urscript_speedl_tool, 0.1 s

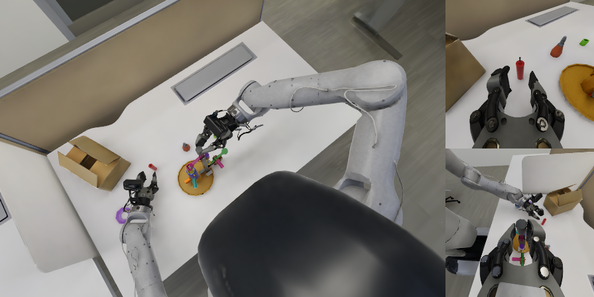R -72 677 210, -74 27 -61, -63 2 77, 22. L -322 936 174, 1 26 97, 100 0 -1, 36. Camera 1007, 0 95 30, 100 0 0

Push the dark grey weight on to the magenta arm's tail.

speedl(in_tool([-0.027, 0.006, 0.008, 0.00, 0.00, 0.00]), a=5) # right
rq_move(246) # right
speedl(in_tool([0.000, 0.000, 0.000, 0.00, 0.00, 0.00]), a=5) # left
rq_move(179) # left
